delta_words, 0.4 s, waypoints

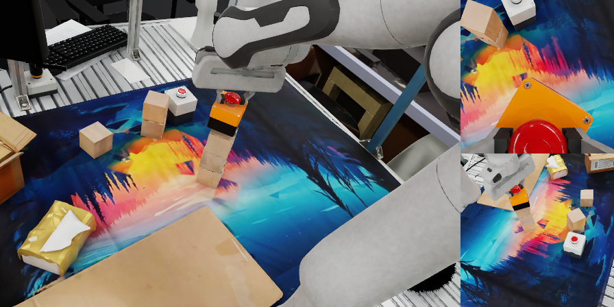R 130 524 721, -1 100 -1, 97 1 24, 39. Camera 789, 16 68 71, 97 -23 0

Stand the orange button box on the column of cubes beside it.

R left 2 down 8 near 4 tipaway 1 ccw 1 close 7
